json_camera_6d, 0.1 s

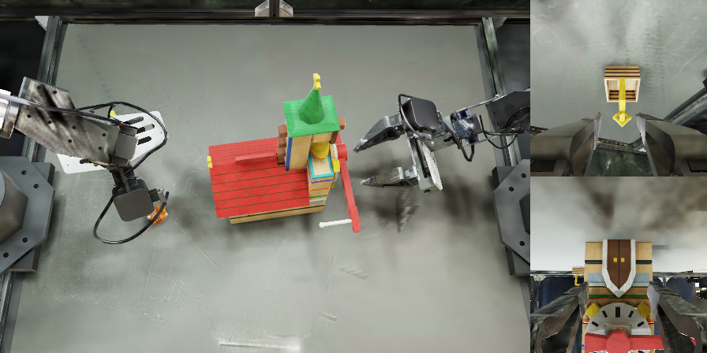R 162 -19 842, -86 30 41, 14 92 -38, 54. L -230 -65 818, -17 -8 98, -92 36 -13, 33. Camera 839, 0 -38 -92
{"right": {"position": [0.162, -0.019, 0.842], "rotation": [0.492, 0.268, 0.829, 0.136, 0.916, -0.377], "gripper": 0.054}, "left": {"position": [-0.230, -0.065, 0.818], "rotation": [0.343, 0.930, 0.136, -0.924, 0.360, -0.131], "gripper": 0.033}}

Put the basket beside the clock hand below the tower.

{"right": {"position": [0.162, -0.019, 0.842], "rotation": [0.491, 0.268, 0.829, 0.137, 0.916, -0.377], "gripper": 0.054}, "left": {"position": [-0.235, -0.065, 0.823], "rotation": [0.338, 0.929, 0.154, -0.921, 0.360, -0.150], "gripper": 0.033}}
